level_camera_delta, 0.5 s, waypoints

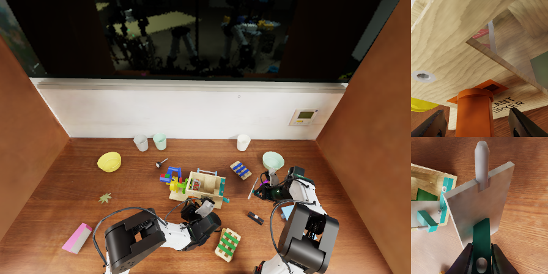R 254 770 386, -54 77 34, 83 55 9, 12. L -39 820 364, -18 37 91, 69 70 -15, 48. Camera 886, 2 73 69, 100 -3 0

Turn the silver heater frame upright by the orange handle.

R462523519541447484489 L500500500500500500499
